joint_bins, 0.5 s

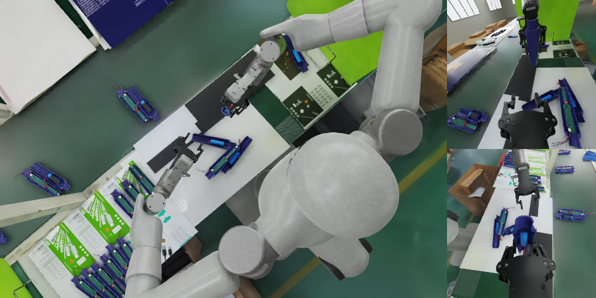R joints 101 45 -130 -104 62 -3 34, 334 -7 181, -12 75 -65, 98 20 5, 35. L joints -64 76 112 -104 -44 -28 -20, 333 152 135, 34 -86 -38, -94 -29 -17, 49. Camera 187 141 1274, 5 -4 -100, -64 -77 0

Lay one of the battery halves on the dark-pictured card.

149 148 128 89 116 215 124 0 109 130 124 108 129 192 104 178
